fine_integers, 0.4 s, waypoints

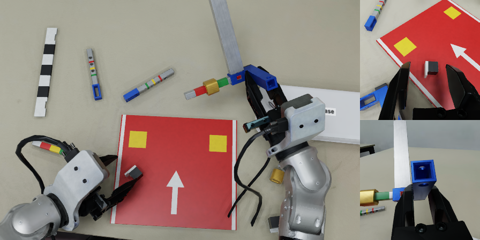R 398 -75 131, 81 58 8, 58 -81 0, 16. L 227 97 48, 71 -50 -50, -58 -82 -1, 46. Camera 99 -29 689, 34 8 -94, 23 -97 0
39807,-7501,13127,-17790,-5706,-19346,1591,22713,9688,4820,23764,-7590,13672,4566

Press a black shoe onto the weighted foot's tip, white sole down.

39434,-7739,12922,-17367,-5519,-19633,0,21471,9703,3987,23761,-7411,13707,4550
